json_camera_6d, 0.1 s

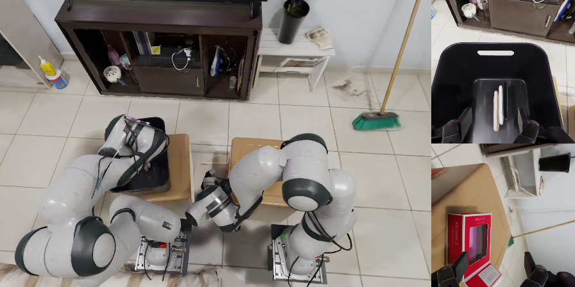R 114 143 1205, 58 -41 70, 27 -71 -64, 77. L -354 6 1128, -8 -11 99, 99 -13 7, 65. Camera 1269, 0 -47 -88
{"right": {"position": [0.114, 0.143, 1.205], "rotation": [-0.764, -0.568, 0.305, 0.273, -0.714, -0.644], "gripper": 0.077}, "left": {"position": [-0.354, 0.006, 1.128], "rotation": [-0.125, -0.984, -0.124, 0.989, -0.134, 0.068], "gripper": 0.065}}

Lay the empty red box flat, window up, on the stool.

{"done": true}
